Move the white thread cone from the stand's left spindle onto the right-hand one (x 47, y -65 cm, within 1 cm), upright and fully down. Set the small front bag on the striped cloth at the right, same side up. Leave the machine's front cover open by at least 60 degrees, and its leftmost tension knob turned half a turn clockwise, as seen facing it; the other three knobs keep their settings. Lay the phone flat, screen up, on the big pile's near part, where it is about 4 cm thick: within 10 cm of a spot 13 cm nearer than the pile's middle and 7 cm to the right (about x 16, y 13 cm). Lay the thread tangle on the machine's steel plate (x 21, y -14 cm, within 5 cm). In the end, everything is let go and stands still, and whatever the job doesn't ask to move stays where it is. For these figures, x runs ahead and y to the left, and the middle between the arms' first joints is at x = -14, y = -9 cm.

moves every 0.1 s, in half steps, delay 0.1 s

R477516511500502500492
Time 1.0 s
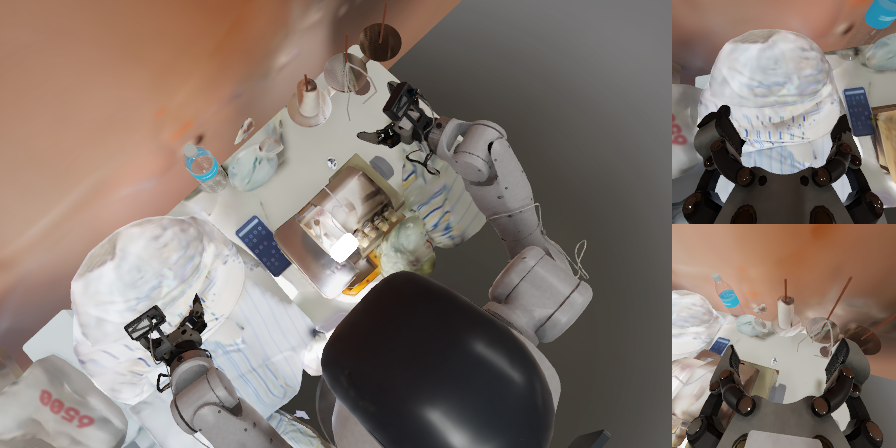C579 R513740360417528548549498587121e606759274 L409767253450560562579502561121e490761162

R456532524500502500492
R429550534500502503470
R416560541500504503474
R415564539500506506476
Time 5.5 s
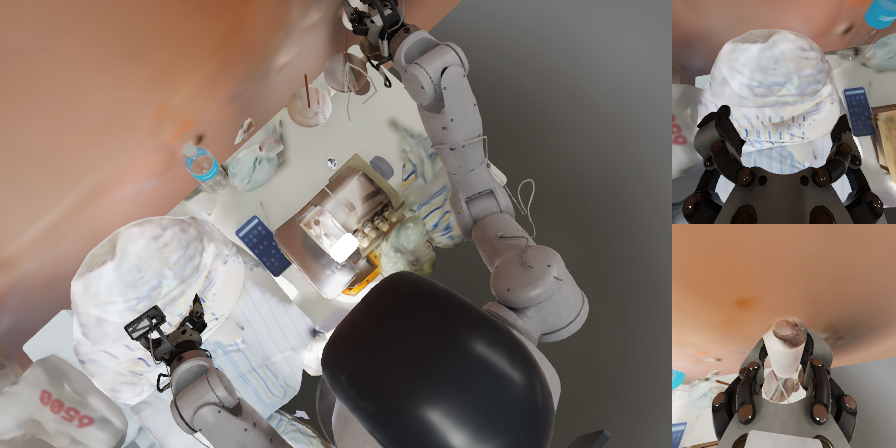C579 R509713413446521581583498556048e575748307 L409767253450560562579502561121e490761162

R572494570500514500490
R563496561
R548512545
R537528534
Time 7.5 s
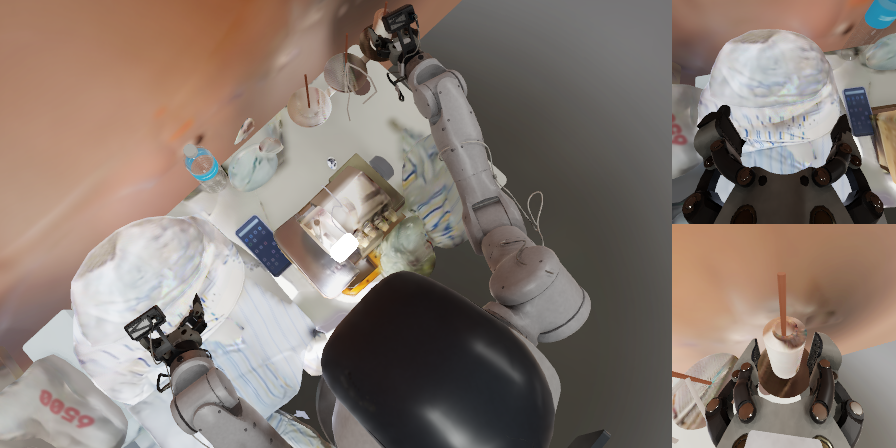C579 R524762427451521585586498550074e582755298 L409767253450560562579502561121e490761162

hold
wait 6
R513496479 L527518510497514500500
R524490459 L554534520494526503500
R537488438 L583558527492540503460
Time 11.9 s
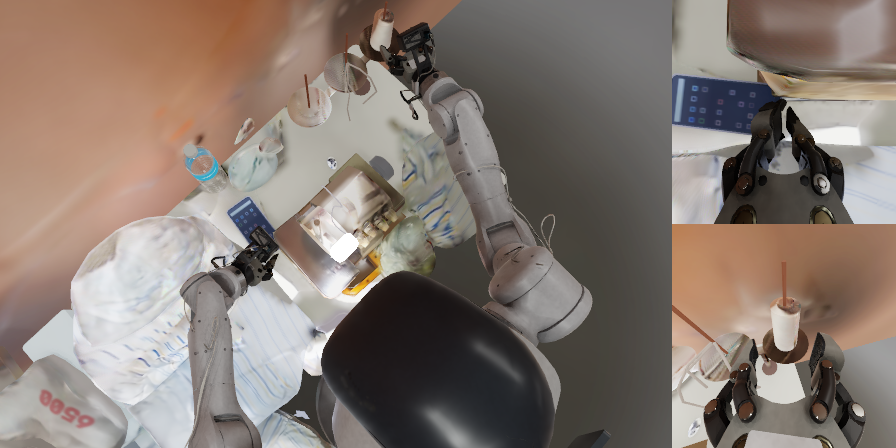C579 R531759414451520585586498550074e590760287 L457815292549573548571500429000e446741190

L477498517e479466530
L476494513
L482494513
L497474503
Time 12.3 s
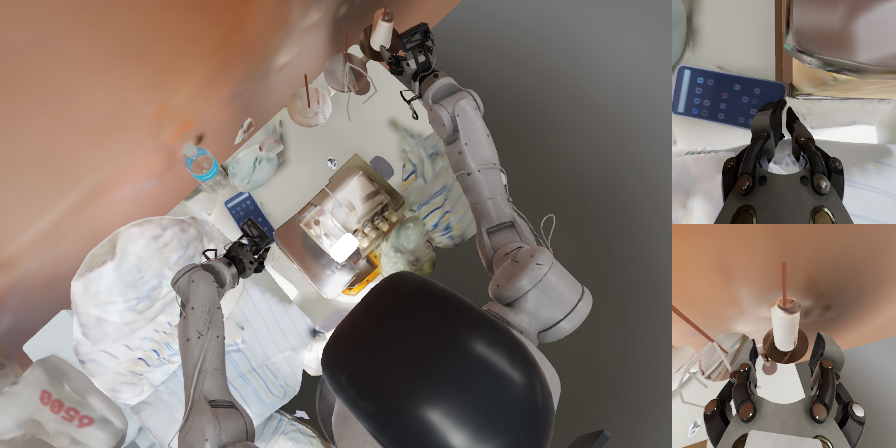C579 R531759414451520585586498550074e590760287 L453815295548574548571500430000e443737195

L506452494e470478476
L504460499e473478482
L497488497
hold
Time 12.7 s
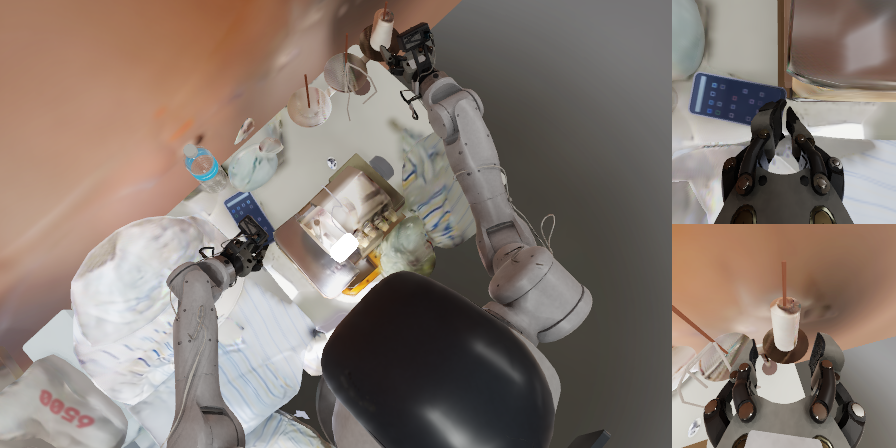C579 R531759414451521585586498550074e590760287 L454808295548573548571500430000e440734193

hold
hold
L494500503499490501500
L489498506496482501500
L484496510494474500500
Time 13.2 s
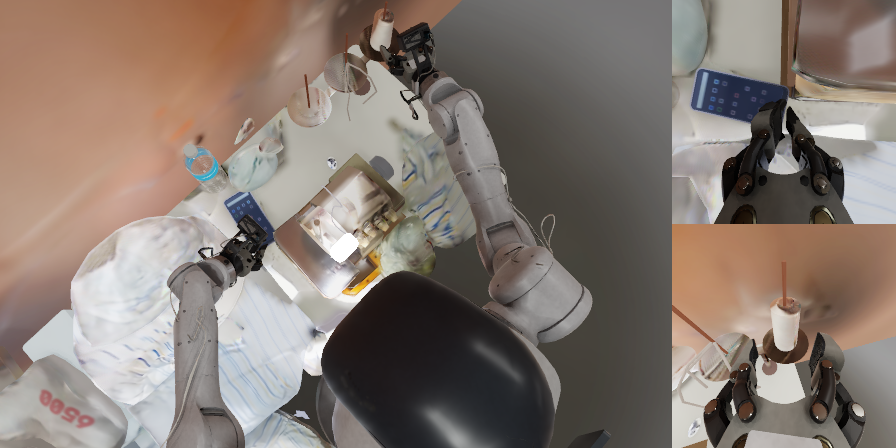C579 R531759414451521585586498550074e590760287 L452808295544575550576499435000e440734192

L480494517496470501500
L473492530494462500518e499500499
L464488544493454499518e504500513
L459484563492452500540
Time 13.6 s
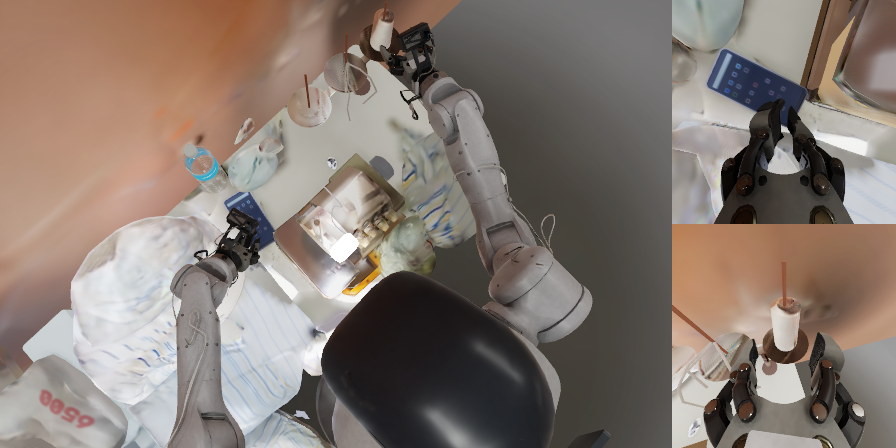C579 R531759414451521585586498550074e590760287 L445808301528578556591497459015e441735193

L460478582492452500533
L471484568489452500540
L483492548489450500529
L498502527492450500540
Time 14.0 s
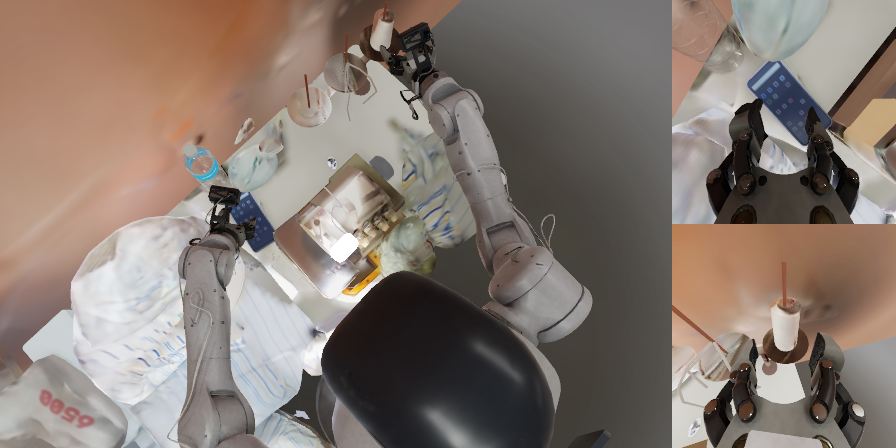C579 R531759414451521585586498550074e590760287 L438805314506582556600496495066e446735202

L506504517493450501529
L510508513493452501521
L511508517493452501508
L508514514493454501500
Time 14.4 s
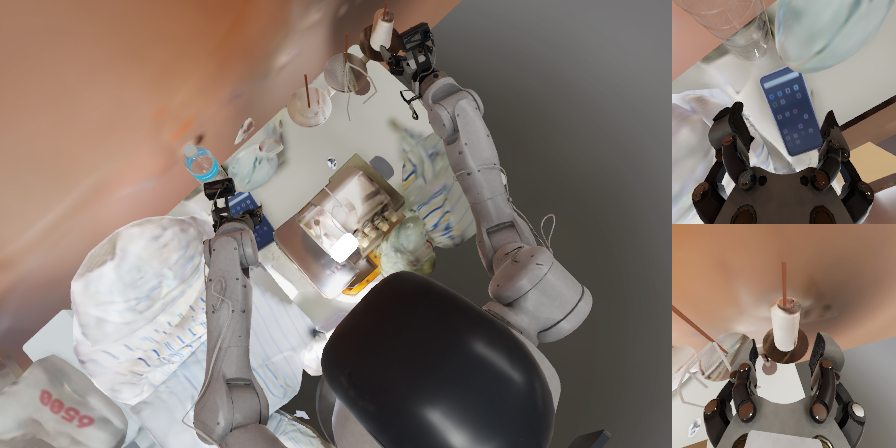C579 R531759414451521585586498550074e590760287 L438806318484585550594499533099e452737208

L507520510493458501500
L504518504494468500500
L504514501496476499500
L500506503499488499500e523502514
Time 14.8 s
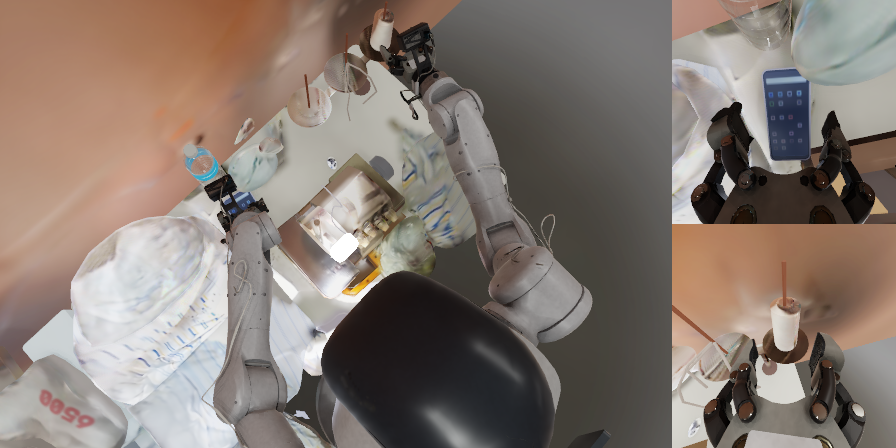C579 R531759414451521585586498550074e590760287 L438810319472587541583501555099e459738215

Le514504506
L504502499
L503504497
hold
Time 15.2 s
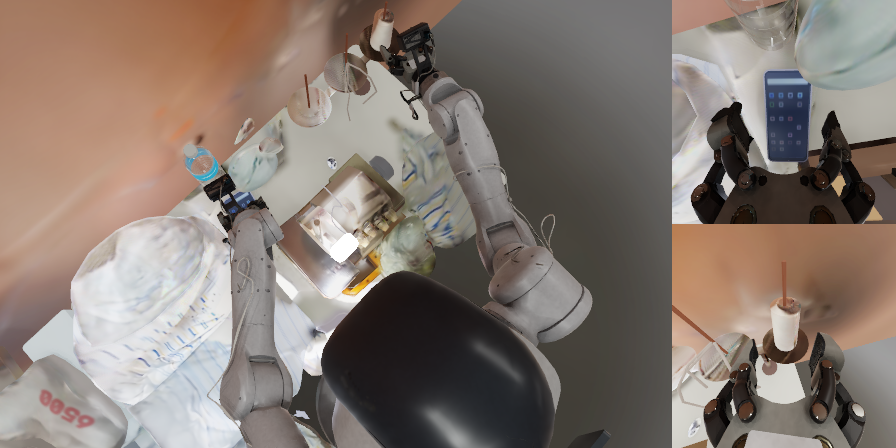C579 R531759414451521585586498550074e590760287 L438810319472587540583501556099e461738216

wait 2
L504520499
L506538497
L504544493
L503538494499502499500
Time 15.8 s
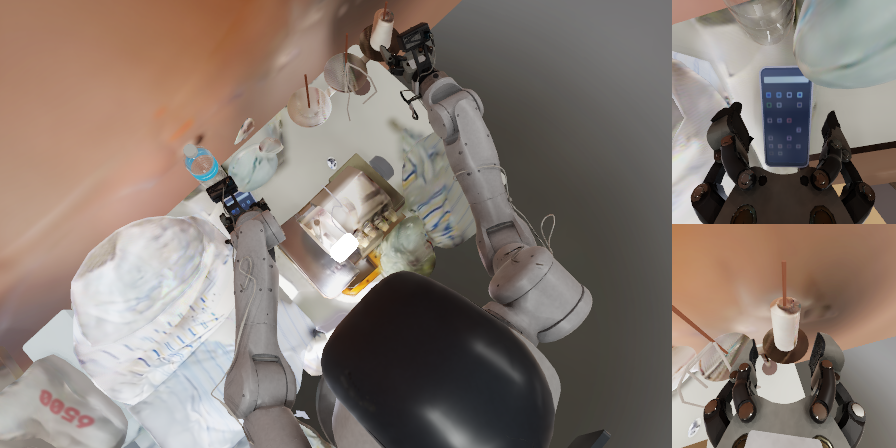C579 R531759414451521585586498550074e590760287 L439815319472587540583501556099e463738217

L501528499
L500522500
L500512500
L500506500
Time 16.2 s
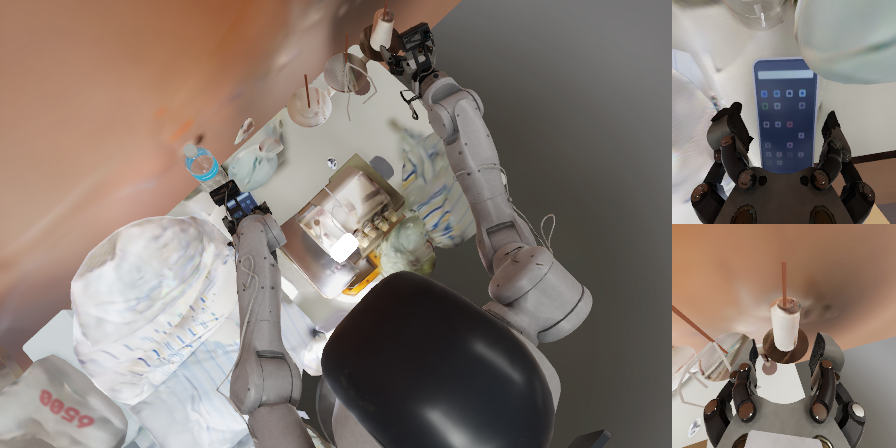C579 R531759414451521585586498550074e590760287 L439820319472587540584501555099e465738218

L499502499500498500460
L499502499500498500460
L501500496500500500460
L501502496500500500460
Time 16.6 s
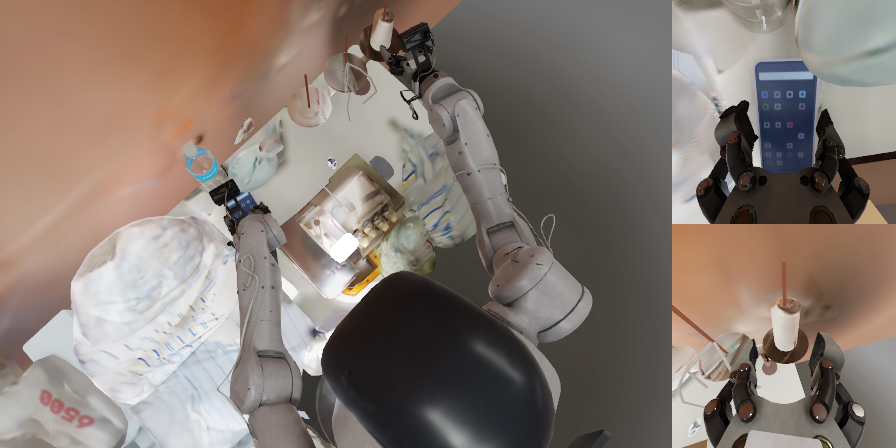C579 R531759414451521585586498550074e590760287 L439819319472587541583501555084e465739218

L500502497500500500460
L500502497499500501460
L493490493
L489478489
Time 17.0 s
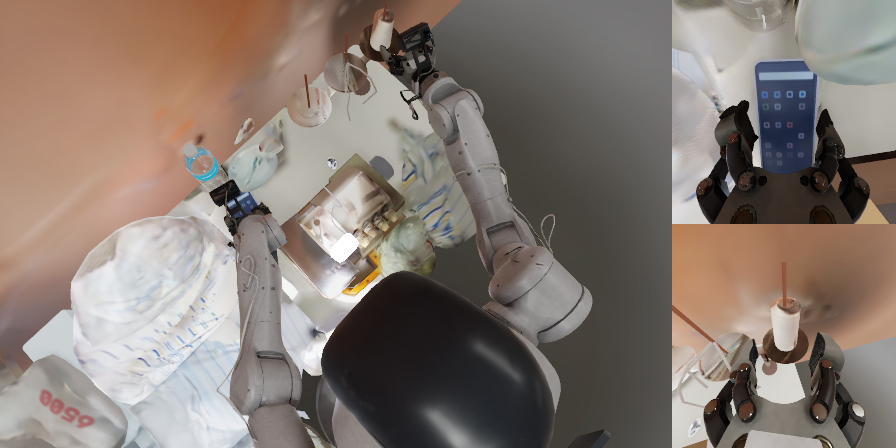C579 R531759414451521585586498550074e590760287 L439819318472587540583501555084e464739216

L477462486
L476452484
L483468491
L493486499
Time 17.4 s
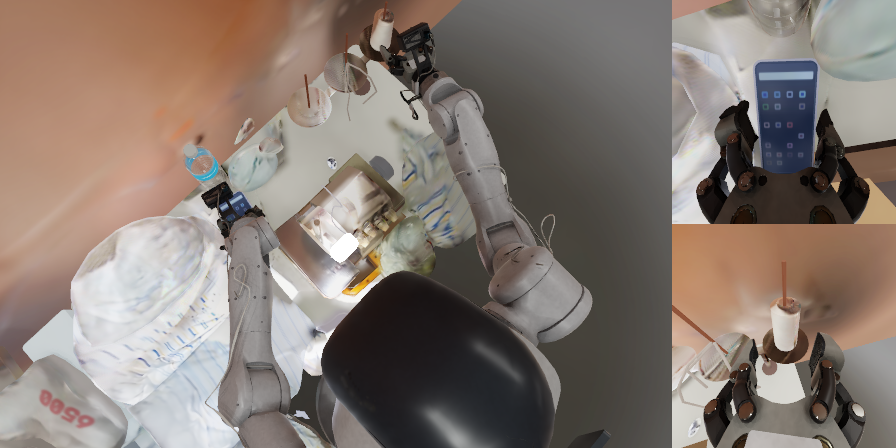C579 R531759414451521585586498550074e590760287 L436812315472587540583501555084e460740213

L496498499
hold
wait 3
L494488494497500500490
L492480489
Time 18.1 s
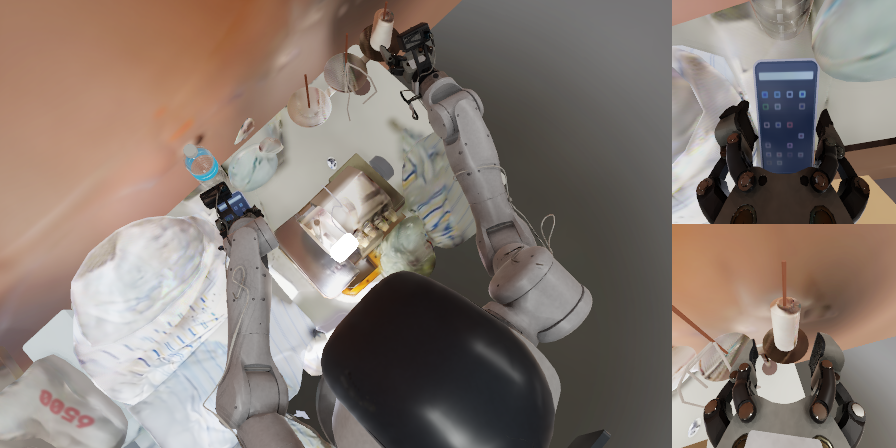C579 R531759414451521585586498550074e590760287 L436811315472588540584502555084e458740211

L489470480497498500490
L494466475497500500490
L503456466
L506450455
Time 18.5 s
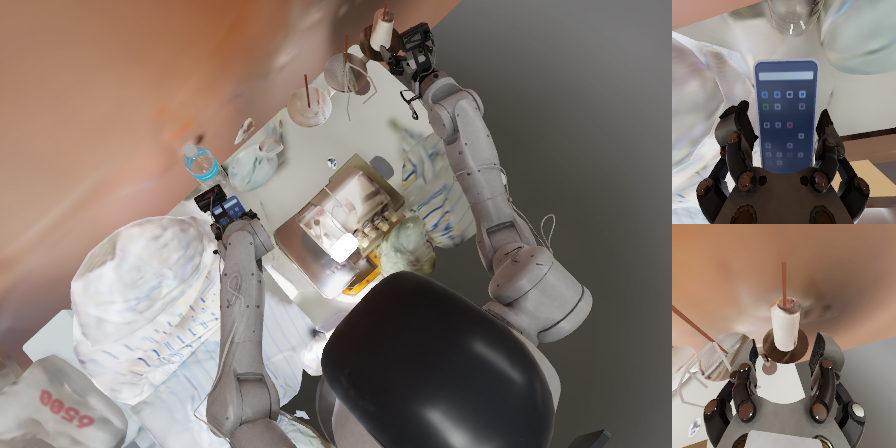C579 R531759414451521585586498550074e590760287 L434804309472588537583503556084e453740205

L513444434
L519440419
L524454405
L529468398503502497490
